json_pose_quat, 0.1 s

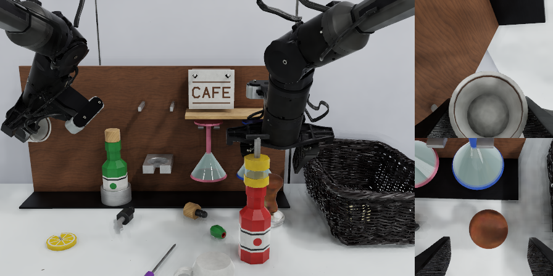R 482 -95 113, 50 0 -87, 0 -100 0, 69. L 570 333 161, 53 47 -71, -84 37 -38, 54. Camera -185 29 355, 96 -2 -28, -2 -100 0
{"right": {"position": [0.482, -0.095, 0.113], "rotation": [0.000, 0.966, 0.001, 0.259], "gripper": 0.069}, "left": {"position": [0.570, 0.333, 0.161], "rotation": [0.380, -0.559, 0.737, 0.028], "gripper": 0.054}}

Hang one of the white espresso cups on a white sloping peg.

{"right": {"rotation": [0.000, 0.966, 0.001, 0.258], "gripper": 0.068}, "left": {"position": [0.584, 0.333, 0.149], "rotation": [0.375, -0.559, 0.738, 0.034], "gripper": 0.042}}
